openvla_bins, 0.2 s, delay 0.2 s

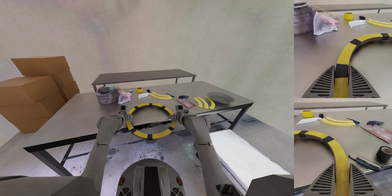R 244 168 805, 0 12 99, 100 -1 0, 40. L -175 169 806, 0 12 99, 100 0 0, 40. Base. Camera 580, -1 -87 -50

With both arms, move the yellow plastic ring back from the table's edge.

127 118 150 126 128 128 47 127 118 150 127 128 128 46 128 128 128
